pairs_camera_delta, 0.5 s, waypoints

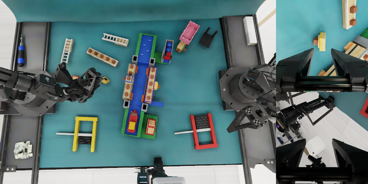R 292 107 528, -67 56 49, 64 9 77, 49. L -174 -43 767, 38 -26 89, 53 -73 -43, 31. Camera 800, 0 -21 -98

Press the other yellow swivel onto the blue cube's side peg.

R: position x=+0 y=+0 z=+0 rotation rx=+0.1 ry=+0.1 rz=+0.1 grip=+1 | L: position x=-4 y=+5 z=-13 rotation rx=-0.3 ry=+0.4 rz=+0.8 grip=+2
